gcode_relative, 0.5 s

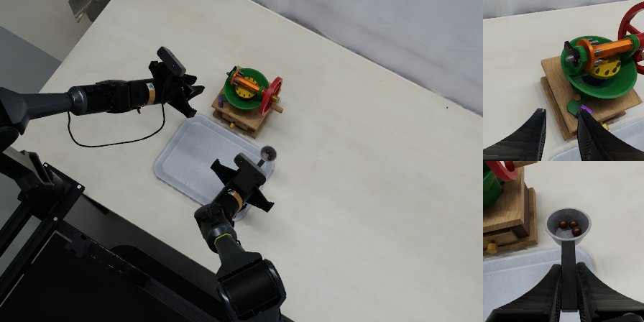R 292 -103 113, 77 3 -64, -9 -98 -15, 11. L 379 120 173, 71 -33 -63, -36 -93 8, 25. Camera -31 -272 1307, 26 17 -95, 54 -84 0

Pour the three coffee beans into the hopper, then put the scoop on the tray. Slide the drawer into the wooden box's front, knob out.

T1 G91 G1 X15.4 Y47.1 Z34.3 A3.6 B-2.5 C8.5 S0.3
T2 G91 G1 X-8.3 Y12.8 Z13.0 A-0.9 B-7.3 C-7.4 S26.0
